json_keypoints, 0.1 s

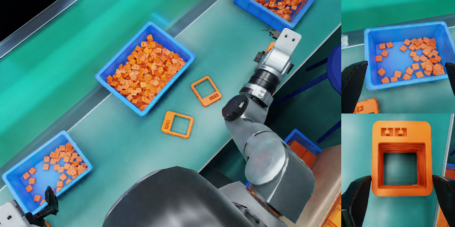R 166 -479 59, 13 -54 -83, -97 -23 0, 63. L 290 219 153, 77 -19 -61, -23 -97 3, 82. Camera 92 -10 776, 21 -20 -96, -68 -74 0
{"right": {"points": [151.0, -414.0, 158.9, 206.7, -469.8, 59.4, 125.9, -488.6, 59.3]}, "left": {"points": [197.4, 242.6, 226.4, 278.2, 169.7, 154.6, 301.1, 268.9, 151.9]}}

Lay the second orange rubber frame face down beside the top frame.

{"right": {"points": [150.1, -412.8, 168.5, 201.5, -469.3, 68.9, 130.2, -486.2, 68.6]}, "left": {"points": [204.0, 248.0, 232.1, 275.3, 163.5, 163.0, 305.2, 260.1, 150.9]}}
